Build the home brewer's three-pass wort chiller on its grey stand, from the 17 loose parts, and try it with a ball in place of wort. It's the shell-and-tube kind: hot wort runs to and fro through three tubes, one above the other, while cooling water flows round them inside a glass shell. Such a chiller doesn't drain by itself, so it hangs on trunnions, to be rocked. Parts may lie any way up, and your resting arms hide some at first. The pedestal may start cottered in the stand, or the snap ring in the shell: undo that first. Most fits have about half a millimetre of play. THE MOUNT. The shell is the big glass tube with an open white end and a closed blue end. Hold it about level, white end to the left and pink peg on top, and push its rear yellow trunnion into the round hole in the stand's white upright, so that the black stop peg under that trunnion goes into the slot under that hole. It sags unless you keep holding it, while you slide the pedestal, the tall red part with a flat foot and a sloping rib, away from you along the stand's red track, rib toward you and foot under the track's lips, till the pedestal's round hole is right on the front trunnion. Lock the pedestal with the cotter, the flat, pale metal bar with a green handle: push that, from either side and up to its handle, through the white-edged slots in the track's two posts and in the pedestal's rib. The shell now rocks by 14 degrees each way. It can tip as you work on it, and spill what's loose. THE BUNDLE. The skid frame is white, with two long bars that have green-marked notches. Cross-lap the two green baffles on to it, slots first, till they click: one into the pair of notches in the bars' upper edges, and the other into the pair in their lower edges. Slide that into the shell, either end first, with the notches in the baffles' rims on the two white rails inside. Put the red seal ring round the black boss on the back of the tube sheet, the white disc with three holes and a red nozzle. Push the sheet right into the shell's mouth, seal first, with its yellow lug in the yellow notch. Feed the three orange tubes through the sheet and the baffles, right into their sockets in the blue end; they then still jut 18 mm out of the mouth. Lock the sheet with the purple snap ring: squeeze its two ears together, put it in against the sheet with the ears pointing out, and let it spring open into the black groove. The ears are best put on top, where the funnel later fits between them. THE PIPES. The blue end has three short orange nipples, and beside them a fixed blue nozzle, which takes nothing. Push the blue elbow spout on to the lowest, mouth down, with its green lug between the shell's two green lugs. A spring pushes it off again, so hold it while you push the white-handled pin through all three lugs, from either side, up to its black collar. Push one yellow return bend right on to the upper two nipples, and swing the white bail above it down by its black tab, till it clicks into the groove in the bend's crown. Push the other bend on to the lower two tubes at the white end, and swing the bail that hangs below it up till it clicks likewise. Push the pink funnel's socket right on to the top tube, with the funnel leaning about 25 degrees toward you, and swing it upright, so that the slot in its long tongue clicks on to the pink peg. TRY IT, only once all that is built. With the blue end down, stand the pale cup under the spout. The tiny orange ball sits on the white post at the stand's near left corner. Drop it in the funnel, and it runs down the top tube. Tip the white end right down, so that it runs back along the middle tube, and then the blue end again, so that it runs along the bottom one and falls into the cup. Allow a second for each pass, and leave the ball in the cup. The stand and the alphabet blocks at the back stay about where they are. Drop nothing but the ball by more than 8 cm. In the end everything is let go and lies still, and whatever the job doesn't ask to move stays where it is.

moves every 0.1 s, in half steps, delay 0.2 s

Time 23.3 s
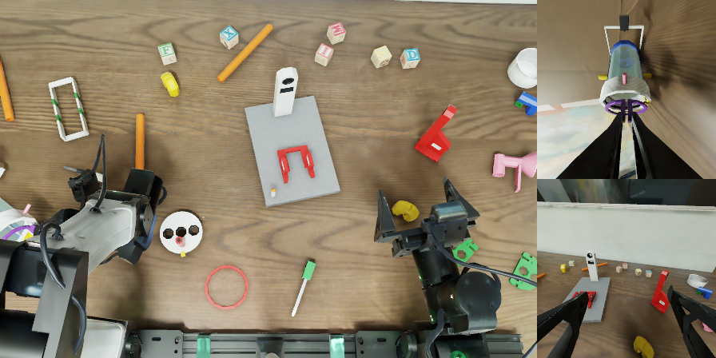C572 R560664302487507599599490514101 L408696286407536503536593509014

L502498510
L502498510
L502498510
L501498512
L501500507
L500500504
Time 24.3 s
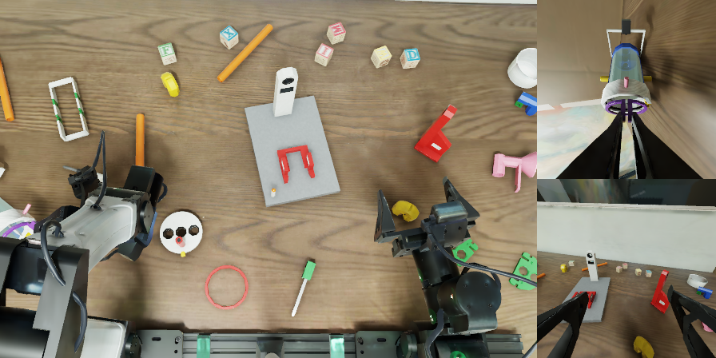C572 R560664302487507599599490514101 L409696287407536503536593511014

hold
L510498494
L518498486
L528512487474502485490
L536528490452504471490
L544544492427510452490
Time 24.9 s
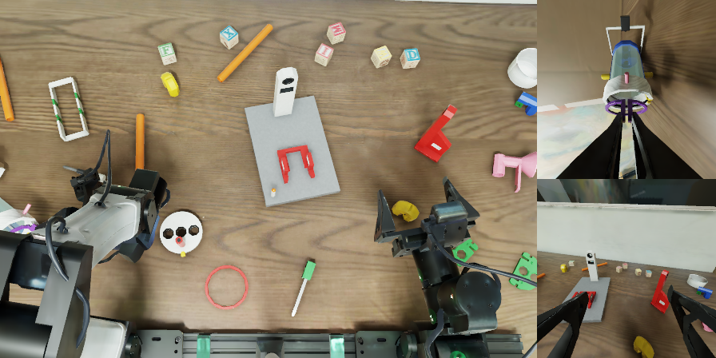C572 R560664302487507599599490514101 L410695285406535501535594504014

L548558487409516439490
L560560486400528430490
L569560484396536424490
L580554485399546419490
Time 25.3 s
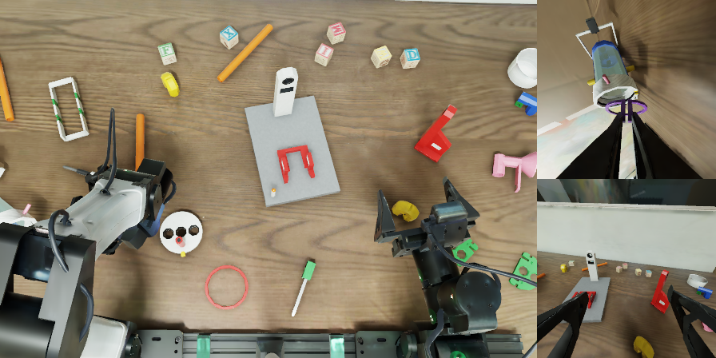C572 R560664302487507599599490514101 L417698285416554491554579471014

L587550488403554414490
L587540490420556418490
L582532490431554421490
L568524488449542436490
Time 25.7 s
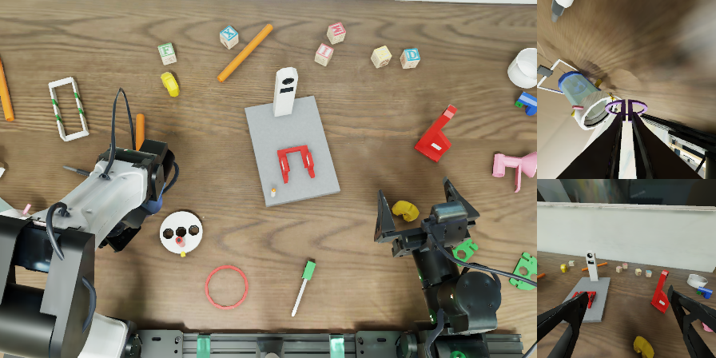C572 R560664302487507599599490514101 L427701284436574479563535430014

L553518490460532448490
L537514487475520464490
L526512488483510474490
L519508489488506483490
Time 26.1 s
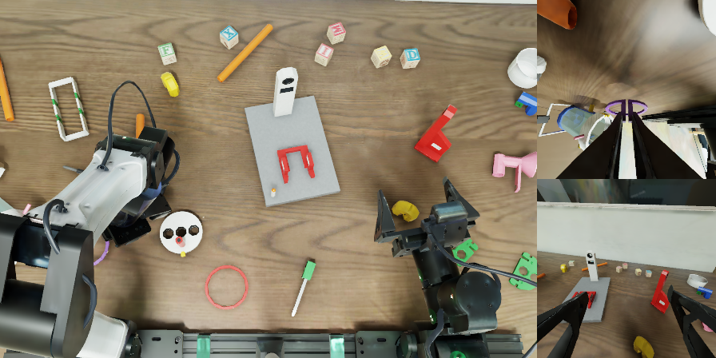C572 R560664302487507599599490514101 L433702285450582474554506416014

L514506489491502487490
L513506491493502488490
L513506491494500488490
L510504494495500491490
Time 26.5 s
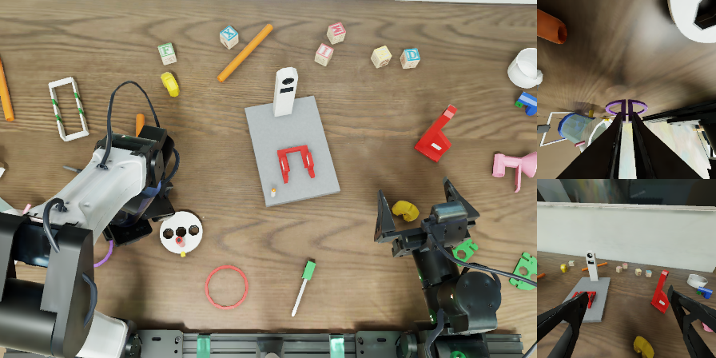C572 R560664302487507599599490514101 L434702284452583472552502415014

L505502494496500494490
L502502496
hold
hold
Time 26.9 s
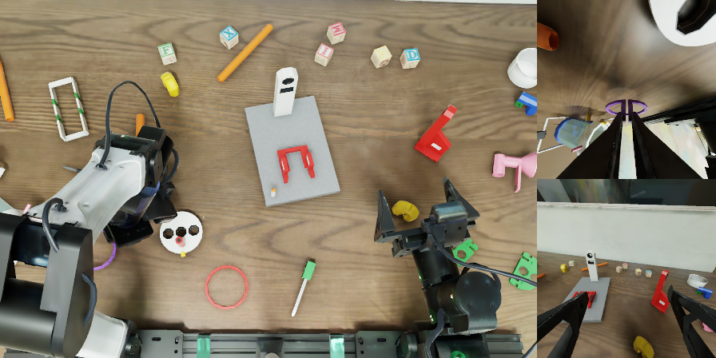C572 R560664302487507599599490514101 L435703283455584471552498414014

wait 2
L498520495
L498540490
L498544486
L497538479494500504490
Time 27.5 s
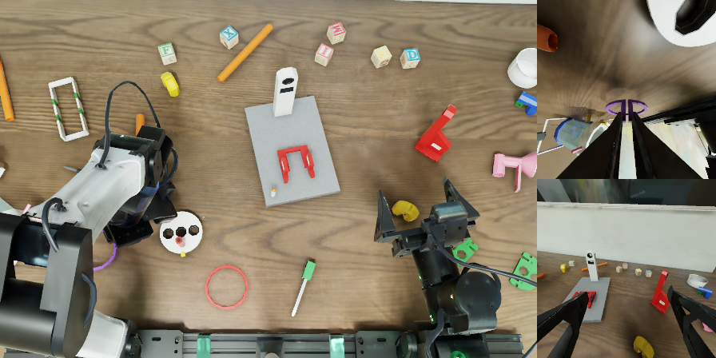C572 R560664302487507599599490514101 L435705284456585472552499414014

L500518491
L501502498
hold
L503500504
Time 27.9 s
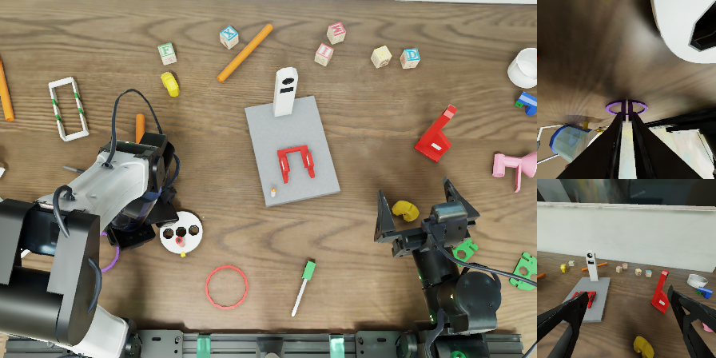C572 R560664302487507599599490514101 L435708283455584470552497414014

L503500504
L503500504
L503500504
L503500504
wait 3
L502500501502498501540
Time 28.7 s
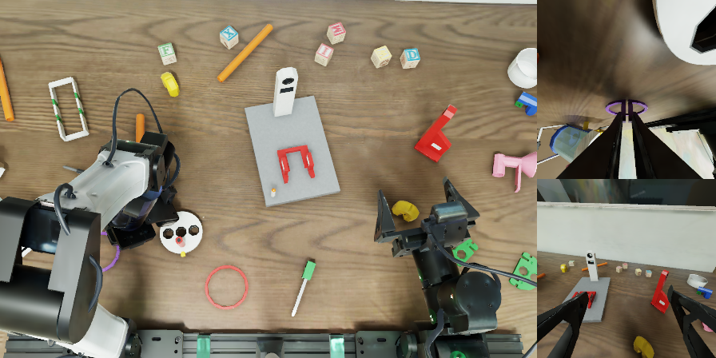C572 R560664302487507599599490514101 L435708283455584470552497415014

L500500500502500501540
L500500500502500501528
hold
hold
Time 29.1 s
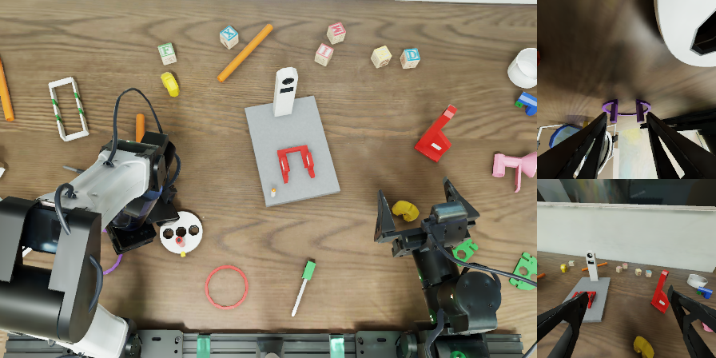C572 R560664302487507599599490514101 L435708283455584470552498415053

hold
hold
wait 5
L512476508504500497540
L524454514506498496540
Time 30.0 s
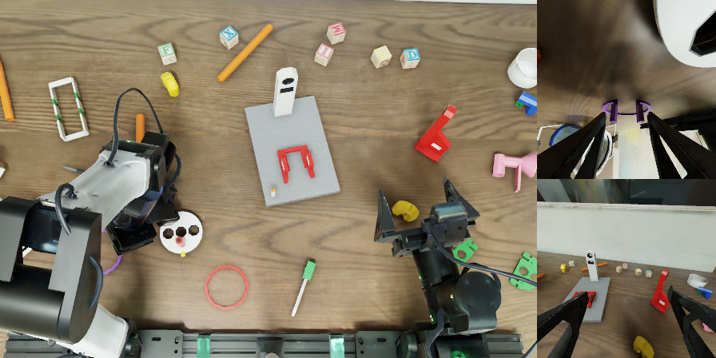C572 R560664302487507599599490514101 L435708283455584470552498415054

L515442520510482511524
L502442528515464525507
L465458519522438546500
L434472513528422562500
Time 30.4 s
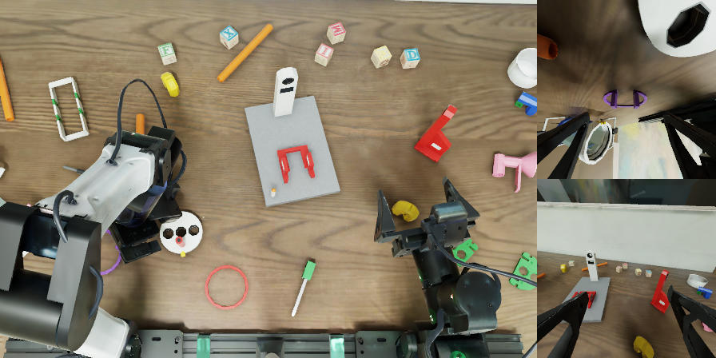C572 R560664302487507599599490514101 L437700284453582468557500418099

L419478508537416575500
L413474510546416584500
L414470517555424590500
L414470519561430595500
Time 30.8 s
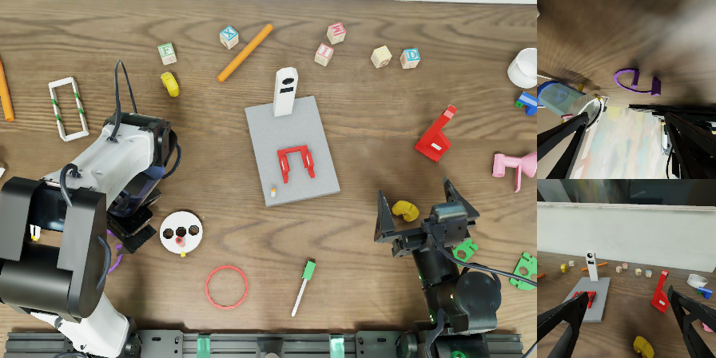C572 R560664302487507599599490514101 L430697284442569456578531446100

L414468523566438598500
L413468525569446601500
L415476524567458592500
L418482523563470581500
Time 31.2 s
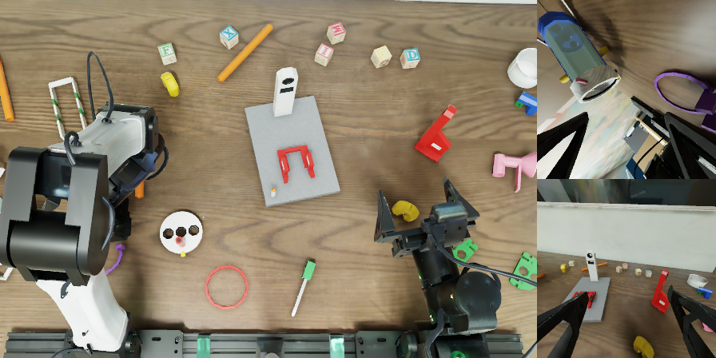C572 R560664302487507599599490514101 L419695286430550449564575484100

L434492513545486555500
L446500507528498533500
L465502503514502518500
L478498496500502509500
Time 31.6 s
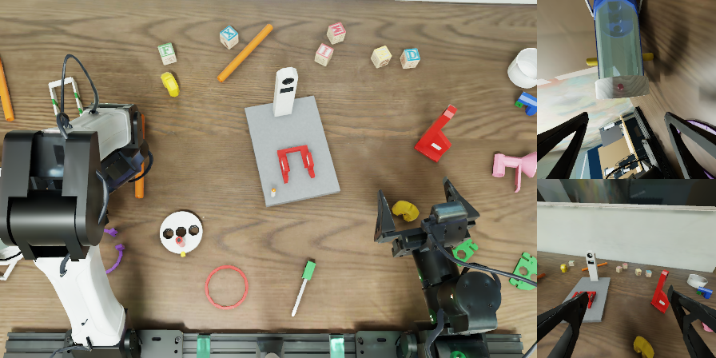C572 R560664302487507599599490514101 L408697289421539452538592513100

L488496497499502506500
L491498496
L491498496
L491498496
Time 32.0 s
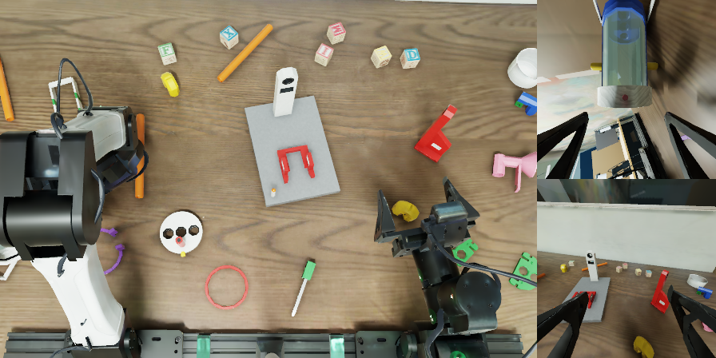C572 R560664302487507599599490514101 L407696289420538453536592513100

L493500497
L495500497
hold
hold
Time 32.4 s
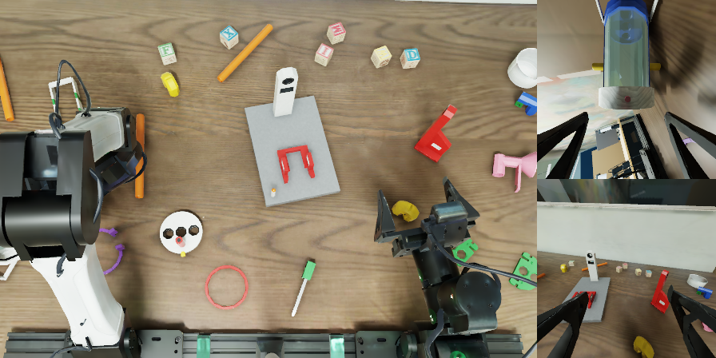C572 R560664302487507599599490514101 L406696289420537454535593513100

hold
hold
L486508491
L473512483
L461512475
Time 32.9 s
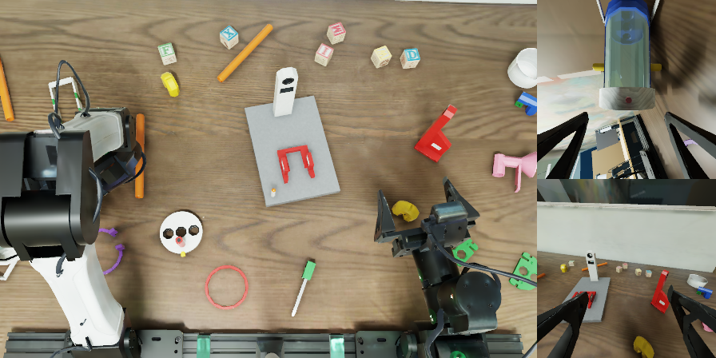C572 R560664302487507599599490514101 L404698288420537453534593515100

L458508478494504499500
L463500485494506499500
L472500489495506496500
L480502491494504495500
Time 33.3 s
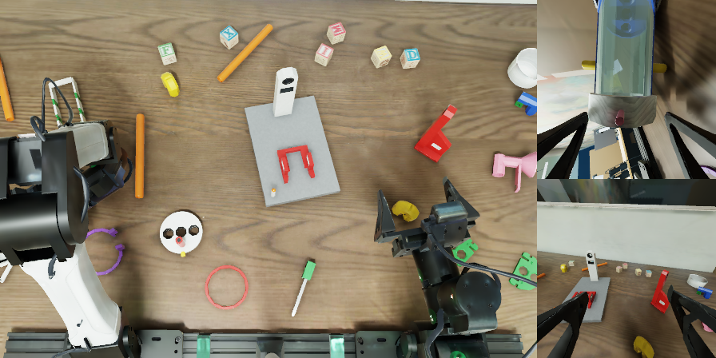C572 R560664302487507599599490514101 L398700285419535453532594515100

L485504490494502493500
L492502494494500493500
L499502497497500492500
L503502499500500491500
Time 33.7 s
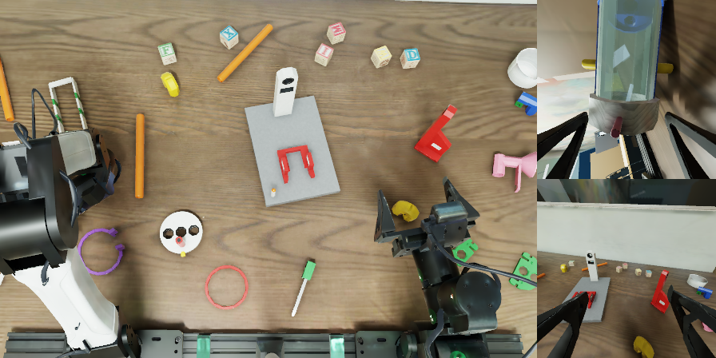C572 R560664302487507599599490514101 L394700283418534454531594513100

L504502500499500493500
L504502500500498491500
L504502500499498493500
L504502500501498494500
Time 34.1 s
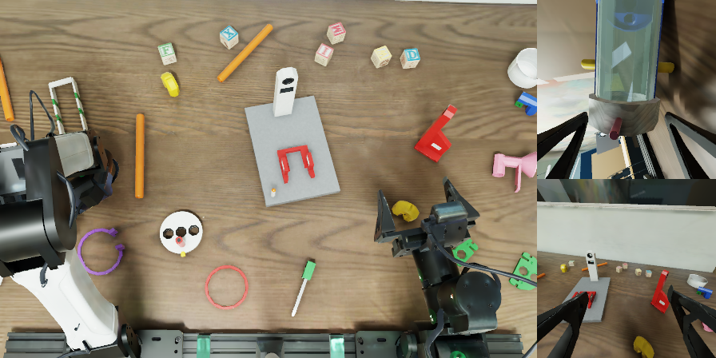C572 R560664302487507599599490514101 L394700283418534454532594512100

L504502500503498495500
L504502500
hold
hold
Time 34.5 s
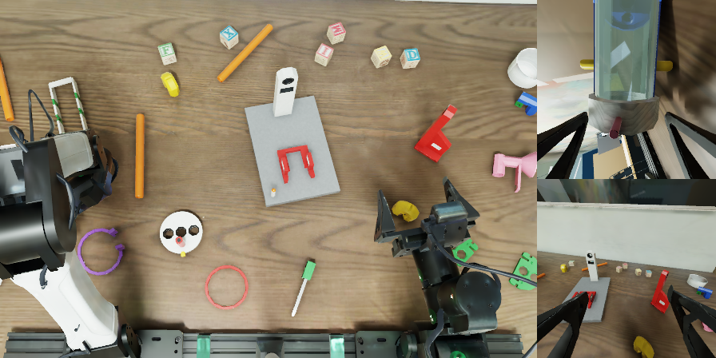C572 R560664302487507599599490514101 L395700283418535454534593511100

hold
L502500501502498501460
L502500501500498500460
L502508501503498499460
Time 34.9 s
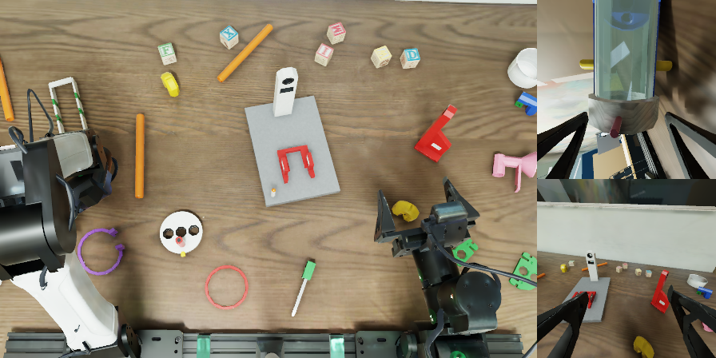C572 R560664302487507599599490514101 L394699283418535454534594510091

L502508501503498499460
L502508501503498499460
L502508501
L502508501
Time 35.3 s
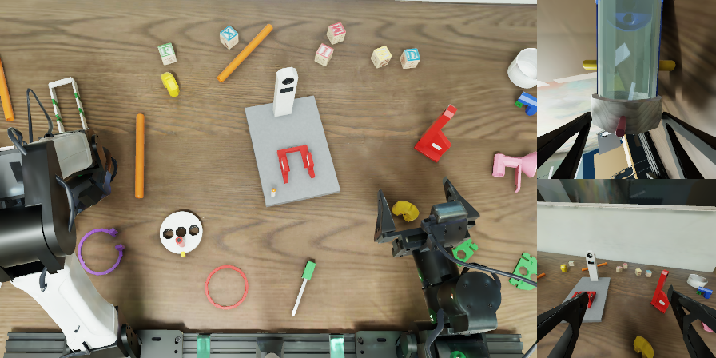C572 R560664302487507599599490514101 L394699283418535454534594510091

L502508501
L502506501
L502506501
L502506501
L502506501
L502506501
L500506500
L502506501
L502506501
L502506501
L502506501
L502506501503498499514
L500506500503498499510
L500506500503498499509
hold
L502500496494502499500
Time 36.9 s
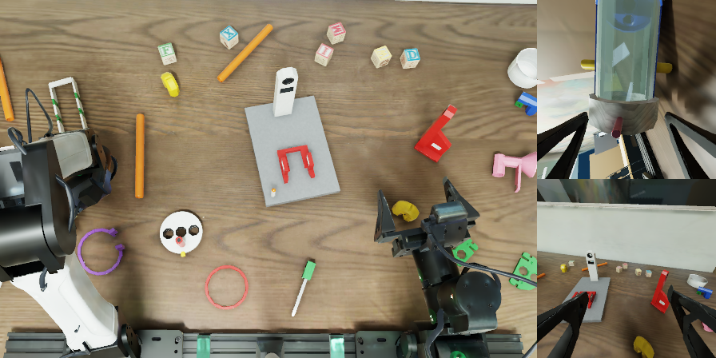C572 R560664302487507599599490514101 L395700283419536455534593515100

L501500498494502499500
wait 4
L512496499499500497500
L524492500503500495500
L524496505503504493500
L518496509506510492500
